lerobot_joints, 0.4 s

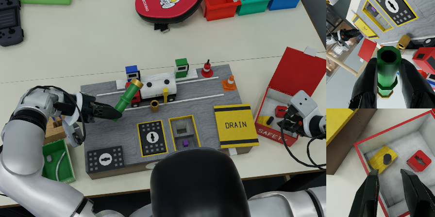R joints -2 -95 31 11 68 9 40, 263 -325 83, 55 34 -76, 53 -85 1, 26. L joints -110 69 -128 21 77 -32 71, 294 120 193, -1 -83 -56, 68 40 -61, 22. Camera -55 55 849, 46 -7 -88, -14 -99 0
{"right_j1.pos": -2.1, "right_j2.pos": -94.6, "right_j3.pos": 30.9, "right_j4.pos": 11.1, "right_j5.pos": 67.6, "right_j6.pos": 8.7, "right_j7.pos": 40.3, "right_grip.pos": 31, "left_j1.pos": -110.1, "left_j2.pos": 68.5, "left_j3.pos": -128.4, "left_j4.pos": 20.5, "left_j5.pos": 76.9, "left_j6.pos": -32.1, "left_j7.pos": 70.9, "left_grip.pos": 27}

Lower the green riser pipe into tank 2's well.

{"right_j1.pos": -2.1, "right_j2.pos": -94.6, "right_j3.pos": 30.9, "right_j4.pos": 11.1, "right_j5.pos": 67.6, "right_j6.pos": 8.7, "right_j7.pos": 40.3, "right_grip.pos": 31, "left_j1.pos": -111.1, "left_j2.pos": 72.2, "left_j3.pos": -125.3, "left_j4.pos": 13.8, "left_j5.pos": 55.1, "left_j6.pos": -41.7, "left_j7.pos": 60.6, "left_grip.pos": 13}
